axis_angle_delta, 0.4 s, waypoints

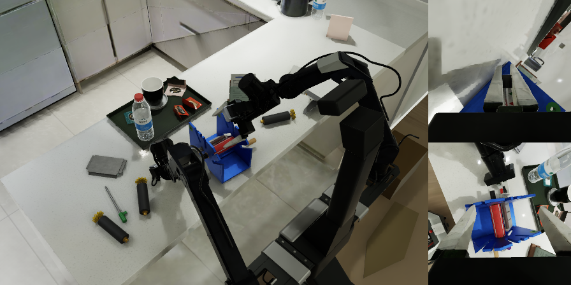R 387 33 209, 51 53 -67, 86 -29 43, 98. L 510 98 23, 46 -69 -56, 71 -10 70, 12. Camera -235 649 1148, 48 -45 -75, -69 -73 0

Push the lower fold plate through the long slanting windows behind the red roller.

right position: 0.0 0.0 0.0; gripper: 9.9
left position: -0.1 -0.6 0.1; rotation: -0.47 0.09 -0.88 0.7; gripper: 0.0
